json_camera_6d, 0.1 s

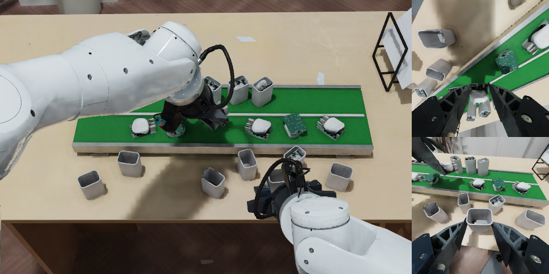R 137 85 905, -6 -19 98, 99 -10 4, 42. L 3 -41 962, 24 31 92, -75 -54 38, 34. Camera 869, -2 -57 -82
{"right": {"position": [0.137, 0.085, 0.905], "rotation": [-0.086, -0.976, -0.198, 0.994, -0.097, 0.042], "gripper": 0.042}, "left": {"position": [0.003, -0.041, 0.962], "rotation": [-0.613, 0.783, -0.105, -0.751, -0.537, 0.384], "gripper": 0.034}}

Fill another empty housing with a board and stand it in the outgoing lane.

{"right": {"position": [0.137, 0.082, 0.903], "rotation": [-0.085, -0.975, -0.204, 0.995, -0.096, 0.042], "gripper": 0.000}, "left": {"position": [0.003, -0.040, 0.962], "rotation": [-0.613, 0.783, -0.106, -0.751, -0.536, 0.386], "gripper": 0.000}}
